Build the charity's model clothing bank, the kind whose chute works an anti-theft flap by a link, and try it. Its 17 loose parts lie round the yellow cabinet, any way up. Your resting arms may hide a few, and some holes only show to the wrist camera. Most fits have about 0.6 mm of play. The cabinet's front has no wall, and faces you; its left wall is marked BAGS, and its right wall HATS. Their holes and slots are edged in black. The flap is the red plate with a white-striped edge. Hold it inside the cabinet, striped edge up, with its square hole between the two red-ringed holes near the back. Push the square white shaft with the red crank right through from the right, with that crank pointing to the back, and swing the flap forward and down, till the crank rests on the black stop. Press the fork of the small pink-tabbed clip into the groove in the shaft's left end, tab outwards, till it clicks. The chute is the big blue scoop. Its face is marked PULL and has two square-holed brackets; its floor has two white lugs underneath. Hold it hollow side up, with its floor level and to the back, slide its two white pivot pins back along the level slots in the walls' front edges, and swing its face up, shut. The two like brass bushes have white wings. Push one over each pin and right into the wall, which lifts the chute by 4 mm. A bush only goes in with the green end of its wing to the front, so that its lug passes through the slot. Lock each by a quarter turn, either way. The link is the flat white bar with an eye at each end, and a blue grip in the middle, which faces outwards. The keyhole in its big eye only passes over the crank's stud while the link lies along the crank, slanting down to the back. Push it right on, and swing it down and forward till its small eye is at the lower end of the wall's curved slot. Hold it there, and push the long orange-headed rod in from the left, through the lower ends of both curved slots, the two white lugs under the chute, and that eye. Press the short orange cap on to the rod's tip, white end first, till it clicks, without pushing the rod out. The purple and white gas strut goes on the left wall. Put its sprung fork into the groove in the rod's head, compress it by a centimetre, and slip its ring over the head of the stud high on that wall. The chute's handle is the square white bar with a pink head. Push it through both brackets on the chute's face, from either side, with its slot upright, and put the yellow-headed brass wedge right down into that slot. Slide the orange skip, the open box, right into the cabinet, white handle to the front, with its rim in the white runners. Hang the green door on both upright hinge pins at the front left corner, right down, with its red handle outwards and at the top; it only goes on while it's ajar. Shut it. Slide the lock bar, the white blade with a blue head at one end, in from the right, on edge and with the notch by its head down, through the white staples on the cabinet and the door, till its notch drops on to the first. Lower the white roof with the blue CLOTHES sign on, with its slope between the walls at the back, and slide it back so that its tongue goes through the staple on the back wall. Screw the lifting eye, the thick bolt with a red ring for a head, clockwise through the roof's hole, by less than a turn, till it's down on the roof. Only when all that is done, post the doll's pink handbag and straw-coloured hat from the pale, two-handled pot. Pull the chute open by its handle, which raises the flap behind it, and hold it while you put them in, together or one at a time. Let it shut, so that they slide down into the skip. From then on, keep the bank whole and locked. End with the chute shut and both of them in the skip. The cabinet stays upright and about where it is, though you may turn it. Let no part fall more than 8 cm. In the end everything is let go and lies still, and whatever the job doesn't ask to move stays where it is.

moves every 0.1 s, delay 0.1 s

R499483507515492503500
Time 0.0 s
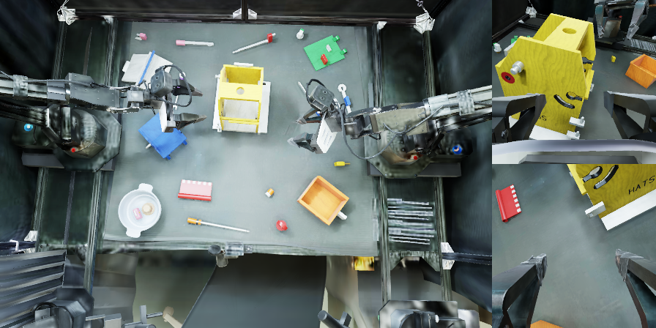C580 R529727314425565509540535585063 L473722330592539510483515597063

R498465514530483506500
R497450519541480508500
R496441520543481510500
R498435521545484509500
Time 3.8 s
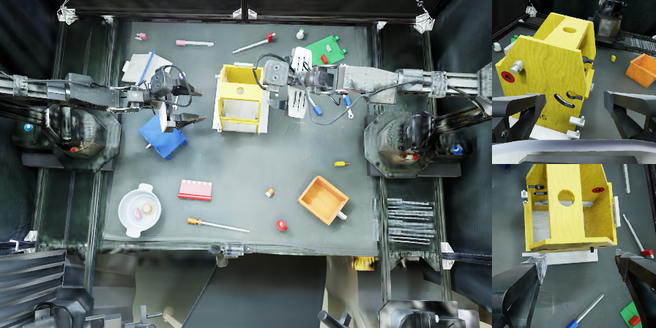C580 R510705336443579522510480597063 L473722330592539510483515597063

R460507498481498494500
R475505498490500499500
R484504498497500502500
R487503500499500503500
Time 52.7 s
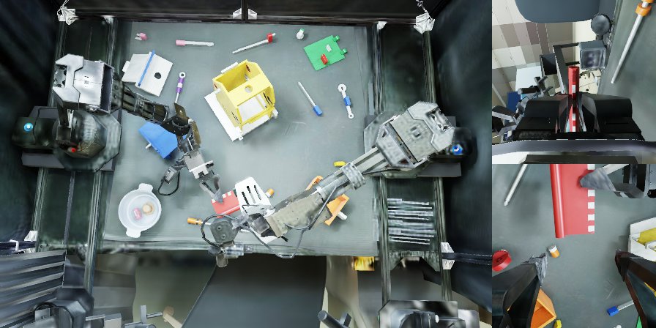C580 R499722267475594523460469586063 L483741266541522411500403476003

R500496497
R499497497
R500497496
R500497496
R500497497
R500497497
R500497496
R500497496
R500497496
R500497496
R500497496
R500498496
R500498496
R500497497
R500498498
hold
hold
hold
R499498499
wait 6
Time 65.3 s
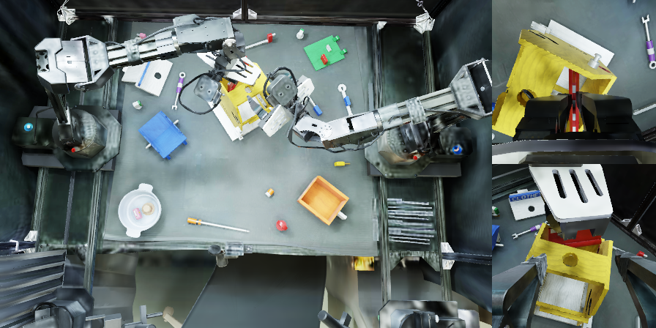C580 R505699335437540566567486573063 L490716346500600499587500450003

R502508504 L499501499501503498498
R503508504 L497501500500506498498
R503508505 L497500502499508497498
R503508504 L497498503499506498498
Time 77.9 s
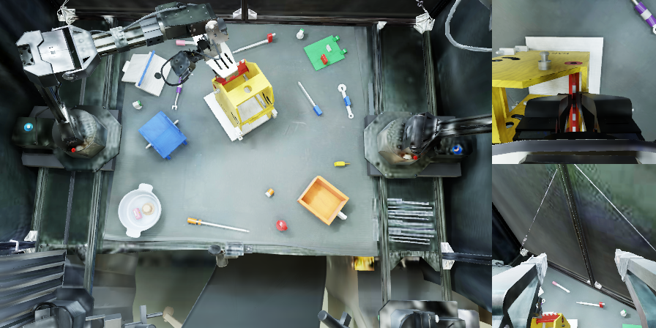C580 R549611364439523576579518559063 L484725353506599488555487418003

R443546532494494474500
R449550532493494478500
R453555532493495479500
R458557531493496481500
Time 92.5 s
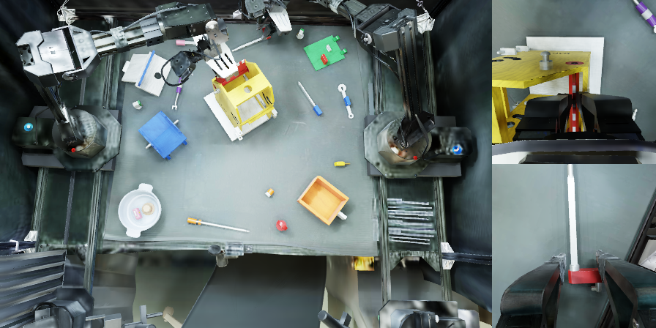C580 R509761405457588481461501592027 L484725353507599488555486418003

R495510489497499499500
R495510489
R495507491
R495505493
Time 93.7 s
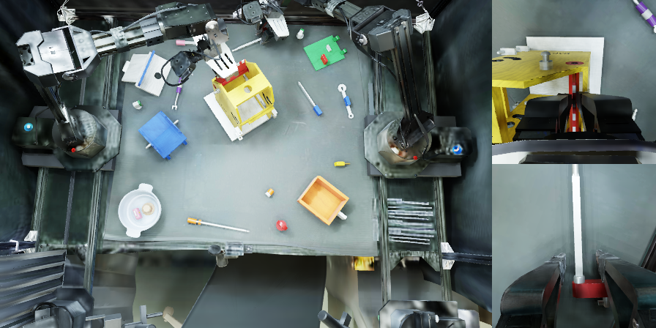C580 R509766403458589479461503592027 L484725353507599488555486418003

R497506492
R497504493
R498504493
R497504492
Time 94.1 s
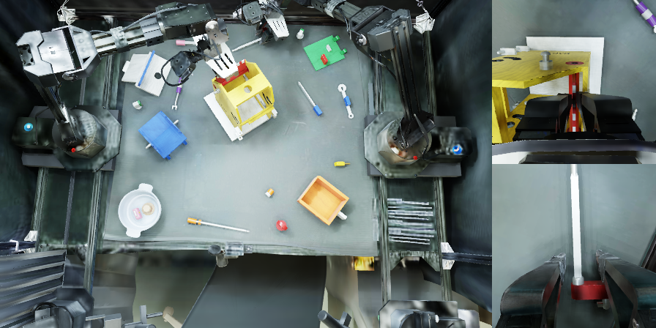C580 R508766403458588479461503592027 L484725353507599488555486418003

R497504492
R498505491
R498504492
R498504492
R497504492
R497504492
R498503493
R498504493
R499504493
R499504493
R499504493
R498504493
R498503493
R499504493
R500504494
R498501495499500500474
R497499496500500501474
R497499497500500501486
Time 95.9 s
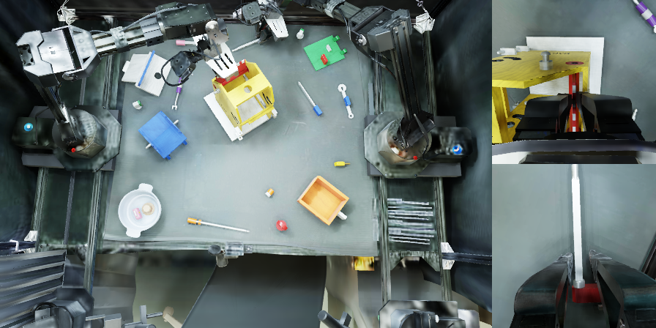C580 R508766403457588479461503592011 L484725353507599488555486418003

R498500497500500500495
R500499497500499500495
R500500497499500500495
R499499497
R500500497
R499500498
R499499497
R500499498
R500500498
R499499498
R499499498
R499499498
R499499498
R499499498
R499499498
R499499498
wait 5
R499493499
R498487500
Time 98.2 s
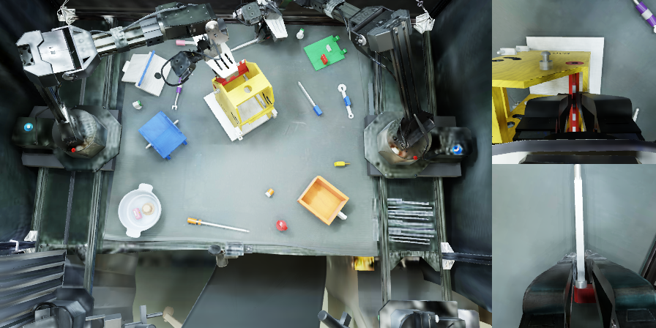C580 R507766403457588479461502592007 L484725353507599488555486418003

R499476501
R498466503502500501495
R498453507506500503495
R498446508508499505495
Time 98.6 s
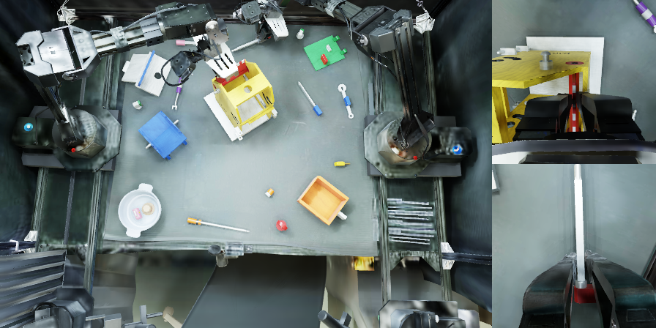C580 R508762401458588477460505592007 L484725353507599488555486418003

R503436509512499506495
R507432508514499506495
R513428505517499506495
R516427504519498507495
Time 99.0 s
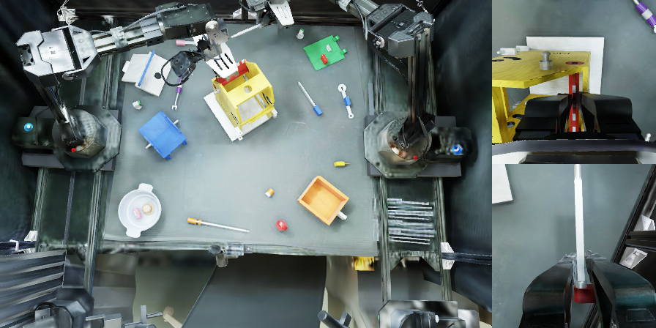C580 R508741402453587487459491591007 L484725353507599488555486418003

R524432499520497505495
R529437497521497504495
R536459489520494500495
R541477484520492497495
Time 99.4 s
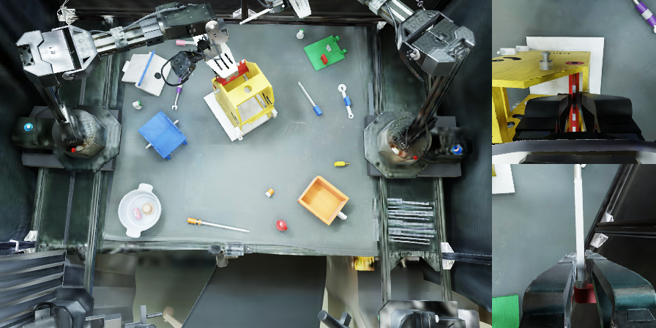C580 R516719400449586505455468583007 L484725353507599488555486418003

R537509478514488493495
R530531473508485490495
R518545463502481489495
R511546456499478489495
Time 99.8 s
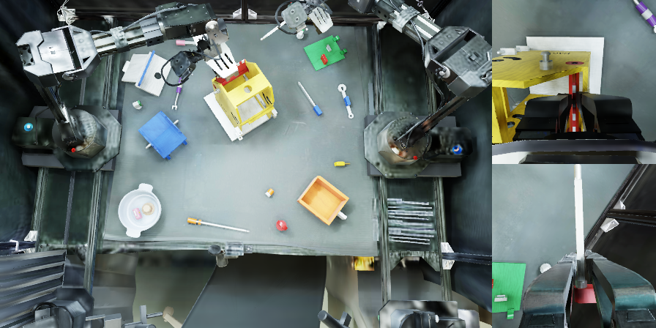C580 R527723391455589510439461569007 L484725353507599488555486418003

R507542448497476490495
R507539445495476491495
R508534442493476492495
R510532440492477492495
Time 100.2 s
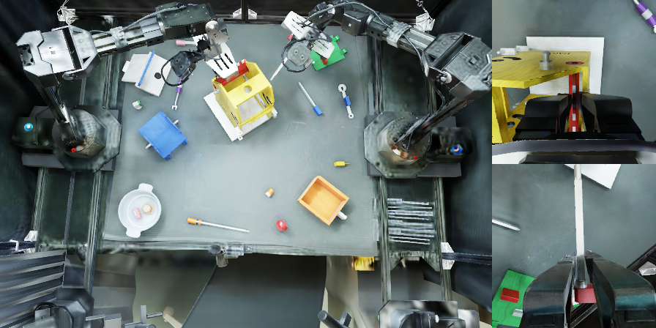C580 R530737372465593494417472548007 L484725353507599488555486418003

R514530438491477493495
R517529438491478493495
R522527439490479492495
R525527439490479492495
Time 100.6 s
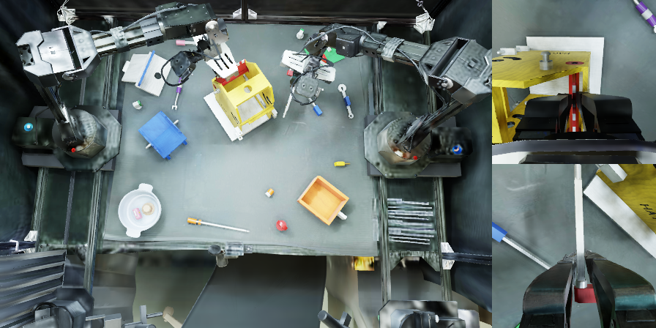C580 R535747350477594476405483525007 L484725353507599488555486418003

R530524440489479491495
R533523442489479491495
R538521445489480491495
R540520446489481491495
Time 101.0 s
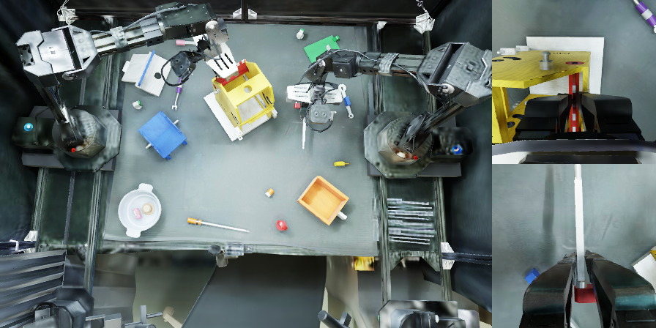C580 R544755329493592461400493500007 L484725353507599488555486418003

R528520465493488493495
R515521483496495496495
R506519496498499497495
R505517499
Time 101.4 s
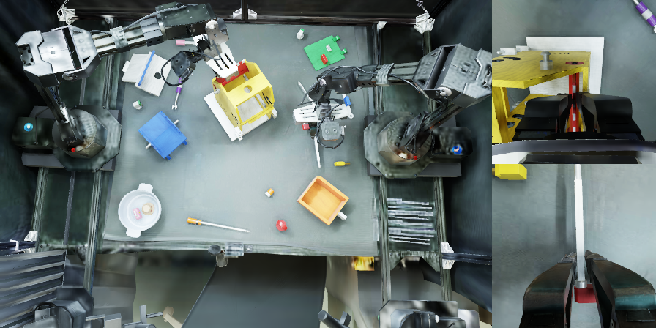C580 R552761317504589454401497487007 L484725353507599488555486418003

R505512499
R505508499
R505506500
R505505499
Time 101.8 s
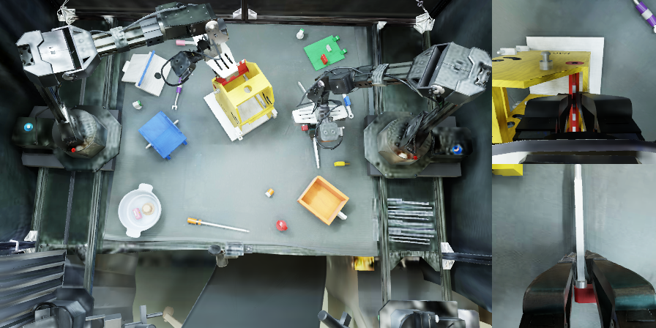C580 R552763317504589454401498487007 L484725353507599488555486418003

R505505499
R504505500
R505505499
R505505499
R505505500
R505505499
R505505499
R505505499
R505505499
R504504499
R504504500
R506505499
R505505499
R505504499
R506505499
R505505499
R505504499
R505505499
R506505499
R506505499
R505504499
R506506500499500497495
R507507501499500497495
R507508501498500496495
R508508501498500495495
R508508502498500496495
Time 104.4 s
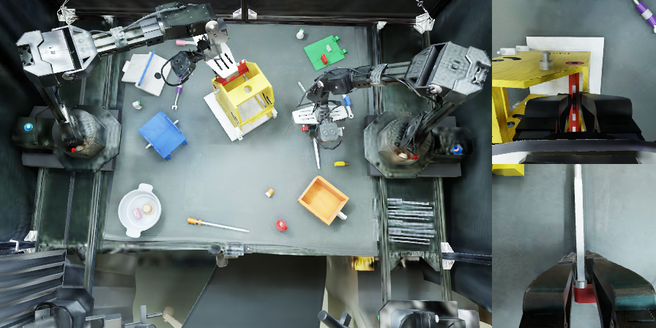C580 R552764317505588454401499487007 L484725353507599488555486418003

R508507503498500496495
R506508503498500496495
R505508503499500497495
R503508502
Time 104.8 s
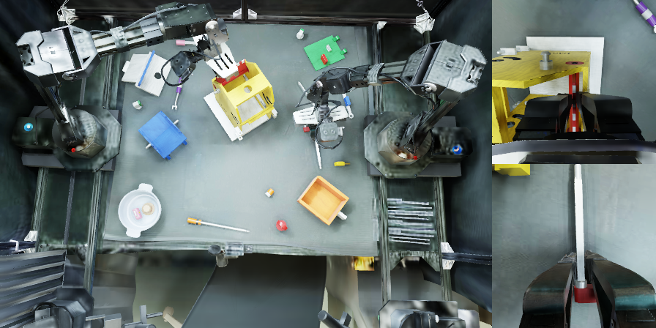C580 R554765317507588452401501487007 L484725353507599488555486418003

R503508503
R503508502
R503508502
R500500500500500500495
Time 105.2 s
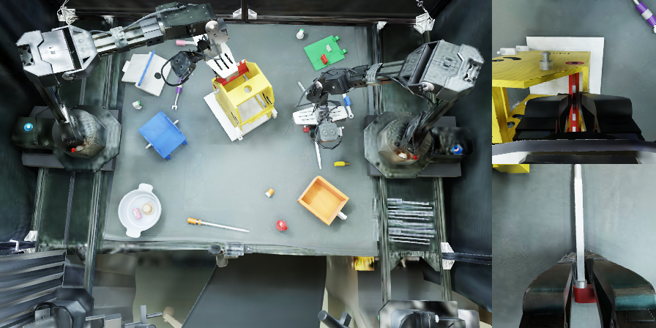C580 R554766317507588452401501486007 L484725353507599488555486418003

R500500500
hold
R503502499
R503502499
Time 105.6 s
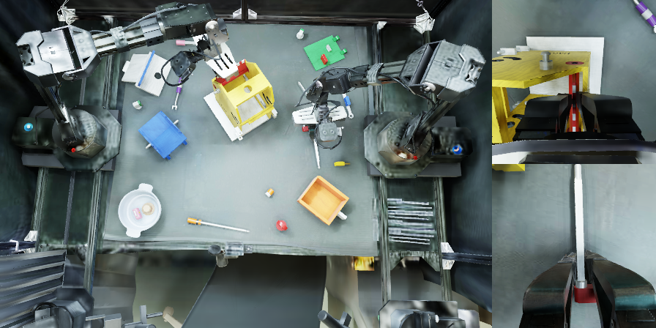C580 R553766318506588453401500487007 L484725353507599488555486418003

R503502499
R503502499499500498514
R504503499499500498512
R505503498499499498509
R504503499
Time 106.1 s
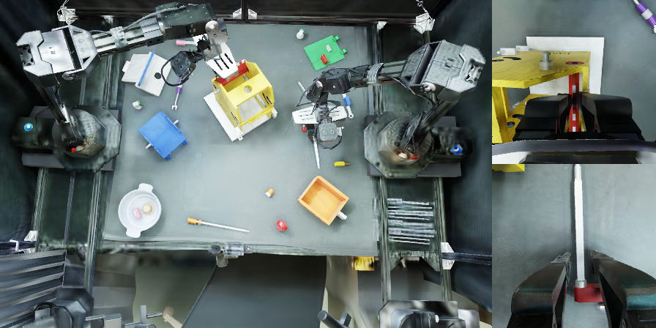C580 R553766318506588453401500487017 L484725353507599488555486418003

R504503499
R505503499
R504503499
R505503499
R504503499
R504503499
R503502499
R502501499
R502501499
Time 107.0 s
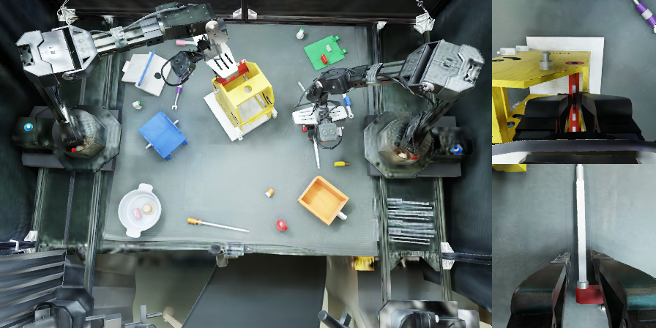C580 R553766318507588453401500487017 L484725353507599488555486418003

hold
R500489507
R499477513
R495468520
R492464524
R493475518
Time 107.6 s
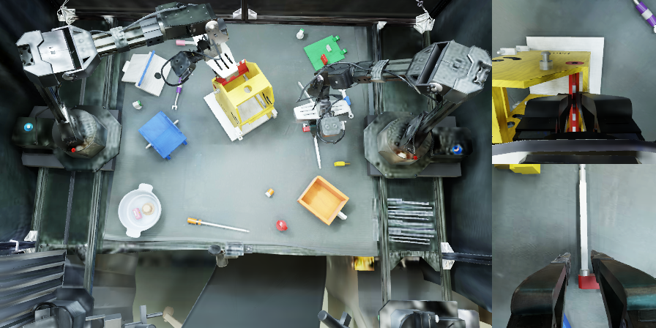C580 R554760320509587452401502485017 L484725353507599488555486418003

R495486511
R495494506
R494496506
R494497506
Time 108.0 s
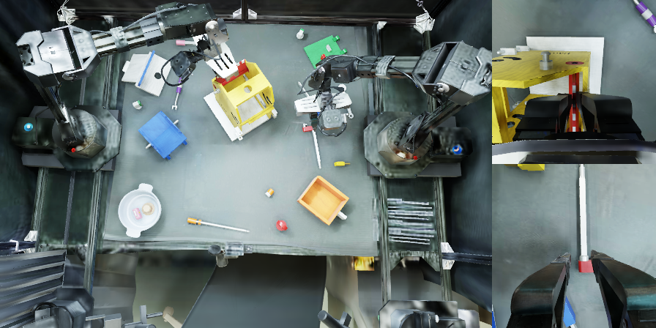C580 R554756323509587451401502485017 L484725353507599488555486418003

R495497505
R495496505
R495496505
R494497505
R494497505
R494497505
R494497505
R494497505
R494497505
R494497505
R496498504
R498498503
R499499502
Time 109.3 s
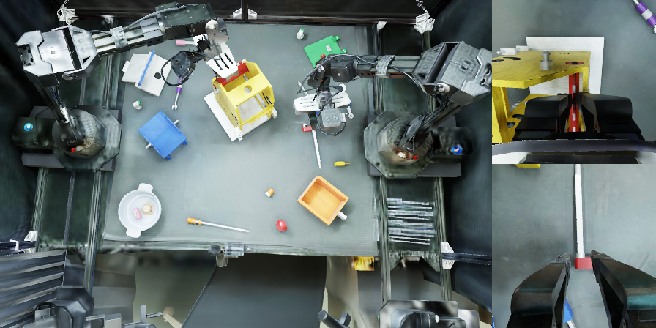C580 R553755323508587452401501485017 L484725353507599488555486418003

R499499502
R499499502
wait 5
R492484505500509495540
R484469510500517491540
R481457514501521490532
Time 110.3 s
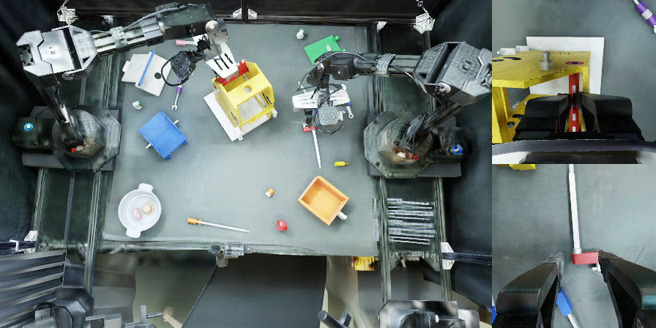C580 R551752325508587452400505493040 L484725353507599488555486418003

R482452514502522490513
R488468510501514494500
R494485505500505498500
R499497501
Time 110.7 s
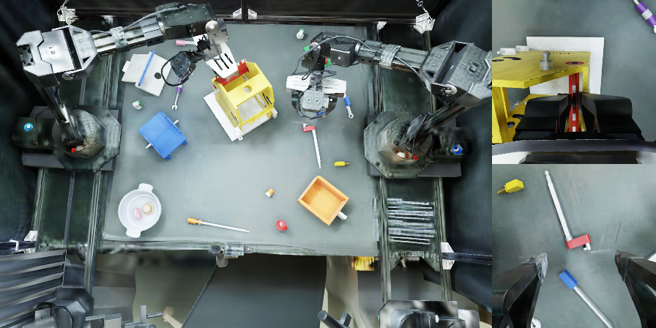C580 R546739329506587451402515516062 L484725353507599488555486418003

hold
hold
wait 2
R493489503503506502465
R485477508507511504465
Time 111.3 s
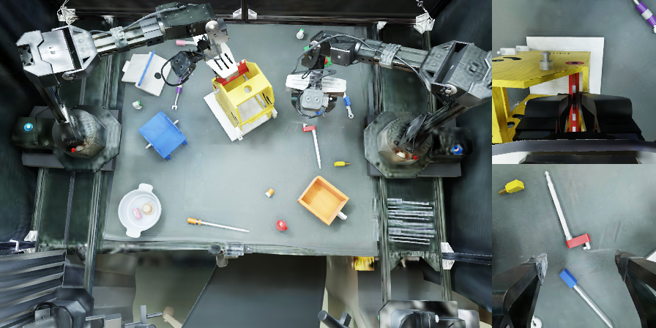C580 R545738329505587452403516517056 L484725353507599488555486418003

R479463510509525504478
R475454510510537504495
R477456506506543502500
R479461503503545500500
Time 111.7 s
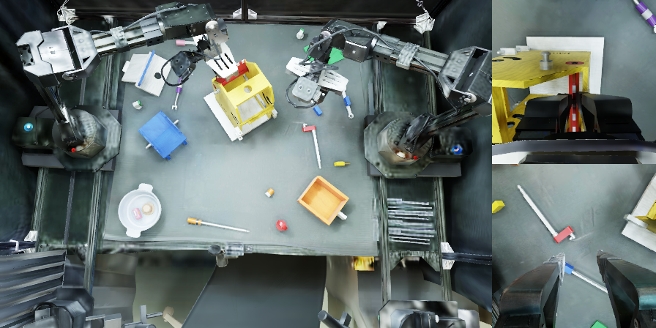C580 R539725333488592462416511552028 L484725353507599488555486418003

R484473498498544497500
R487483495495544495500
R490493493492543492500
R492500492490543490500
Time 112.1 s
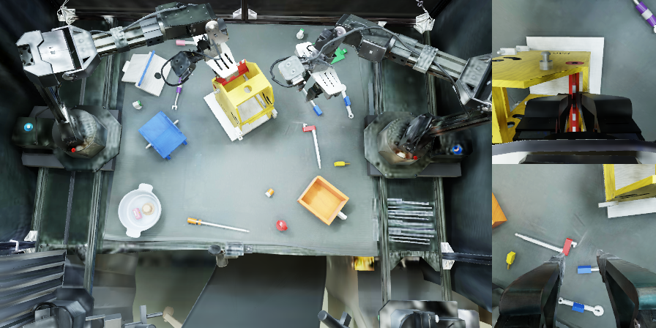C580 R535716334474592471461517590028 L484725353507599488555486418003

R496510491489542487500
R499517489488541486500
R502527488487540483500
R505532487486540481500
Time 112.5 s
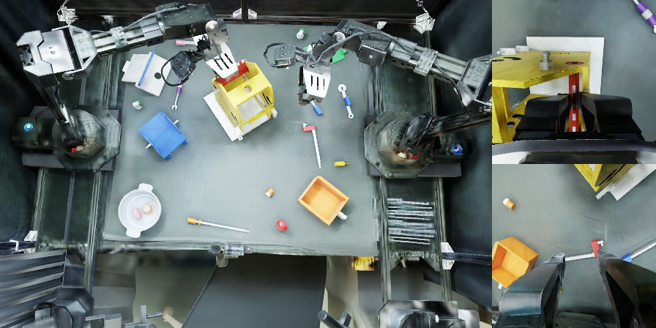C580 R533719332472592473519533593028 L484725353507599488555486418003

R509539486486539478500
R511543484487537476500
R517549482488536473500
R523552480488534471500
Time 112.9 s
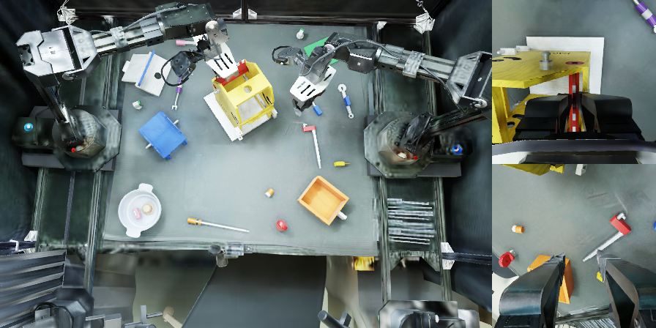C580 R537731328482593468570535562028 L484725353507599488555486418003

R531555478490532469500
R536557476490530467500
R534548477492522472500
R532538480494515477500
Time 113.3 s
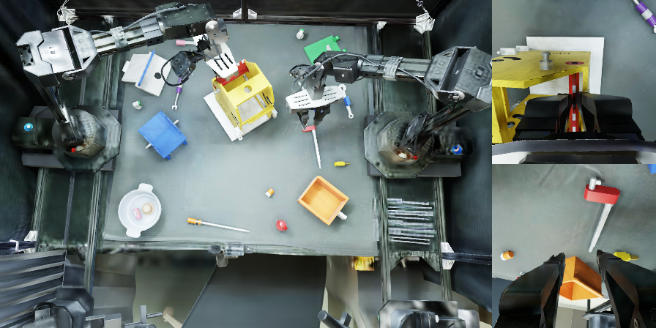C580 R546748321501592460597509523028 L484725353507599488555486418003

R521523486496507487500
R512512491498501494500
R507506495499499497500
R505505495
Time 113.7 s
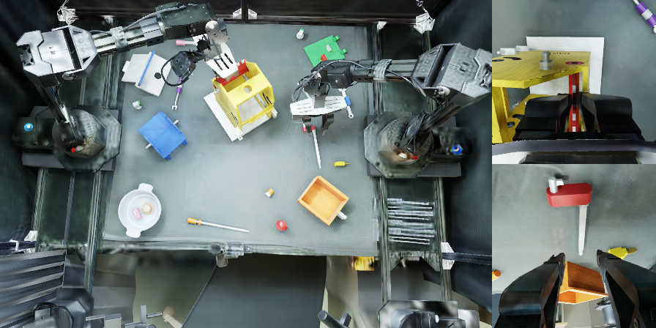C580 R552755318509589456599496513028 L484725353507599488555486418003

R505505496
R505504496
R505504495
R505504496
R505504496
R505505496
R505504496
R505504496
R505504496
R505504496
R505504496
R505505496
R505505496
R504504496
R505504496
R505504495
R505504496
R505504496
R505505496
R505504496
R504504496
R506507495
R506509493
R507510492
R506510491
R507511491
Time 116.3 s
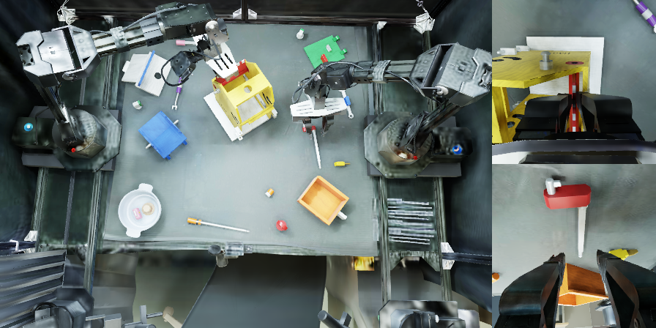C580 R552756317509589456599496512028 L484725353507599488555486418003

R507511492499498498500
R508511491498498498500
R508511492498497499500
R508511491499497499500
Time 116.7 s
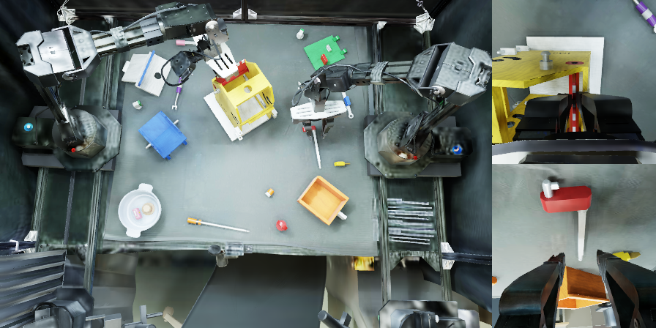C580 R553758316509589455599496512028 L484725353507599488555486418003

R507510492
R507511491
R507510492
R508511491498498498500
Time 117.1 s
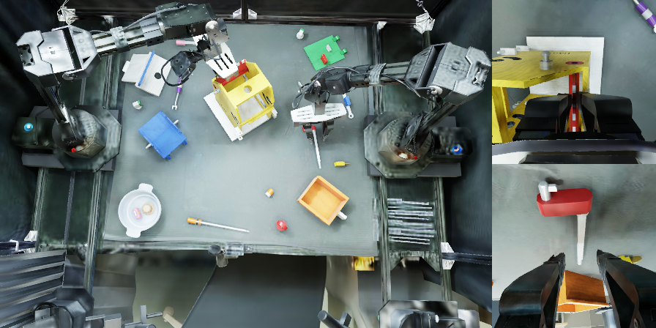C580 R553761315509589455599496513028 L484725353507599488555486418003

R508511491498498498500
R508510491499498499500
R509510491
R508511491499497499500
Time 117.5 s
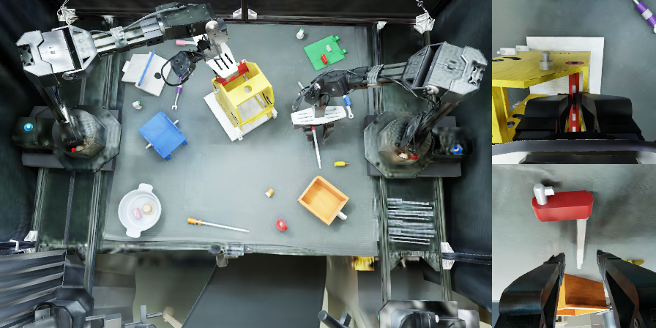C580 R554763314509588454599496513028 L484725353507599488555486418003

R508510492499497498500
R507508493499497498500
R507508495
R507508495
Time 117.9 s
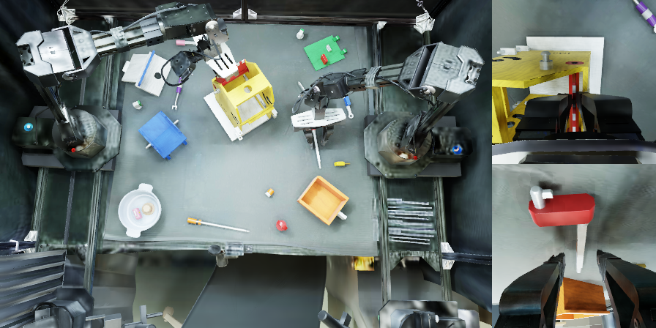C580 R554765313510588454599496514028 L484725353507599488555486418003

R507507495
R507507495
R508508495
R507508495
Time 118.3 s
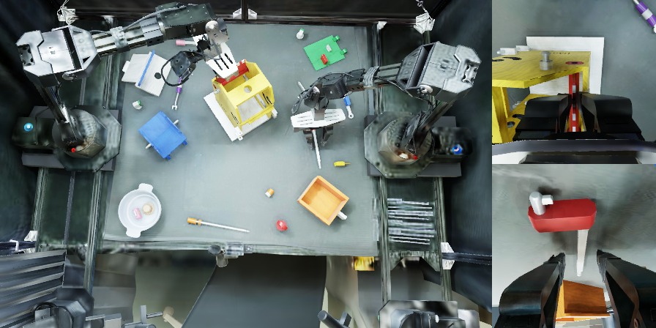C580 R554766313510588454599496514028 L484725353507599488555486418003

R507508495
R507508495
R500500500500500500500
R500500500
